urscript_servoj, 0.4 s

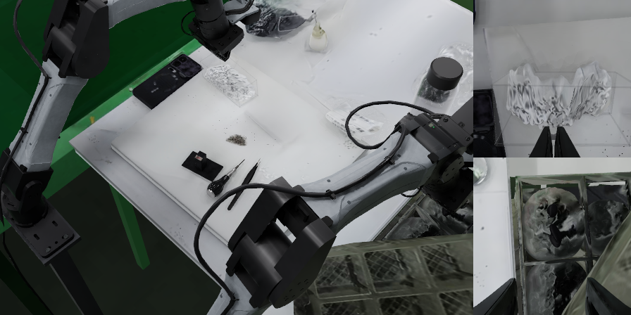R joints -8 118 110 -52 1 -8, 508 -303 162, 48 -8 -87, -2 -100 8, 50. L joints -1 130 119 -65 1 -1, 497 221 94, 23 -1 -97, -1 -100 1, 6. Camera -75 -420 960, 39 41 -82, 72 -69 0
servoj([-0.1434, 2.0596, 1.9142, -0.9156, 0.0103, -0.1418]) # right
rq_move(126) # right
servoj([-0.0217, 2.2664, 2.0713, -1.1419, 0.0096, -0.0108]) # left
rq_move(240) # left

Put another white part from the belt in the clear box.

rq_move(125) # right
servoj([-0.0258, 2.2950, 2.0027, -1.0447, 0.0040, -0.0283]) # left
rq_move(251) # left
